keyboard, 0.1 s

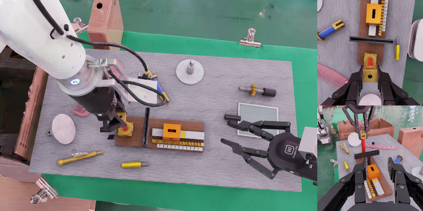R 149 643 169, -90 21 39, 39 -1 92, 35. L -86 699 219, 18 98 0, -1 0 -100, 22. Camera 990, 0 94 34, 100 0 0

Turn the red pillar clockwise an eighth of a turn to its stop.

L> e2 x22
